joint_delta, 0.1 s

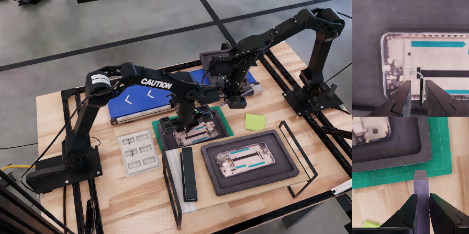R joints -8 101 70 -51 1 2, 54 -120 94, 4 13 -99, 98 -18 1, 9. L joints 0 119 88 -59 0 -93, -11 71 64, 0 0 -100, 4 -100 0, 11. Camera -526 279 894, 57 -19 -80, -32 -95 0

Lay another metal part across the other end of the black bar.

R500500500500500500491 L499500501499500500489
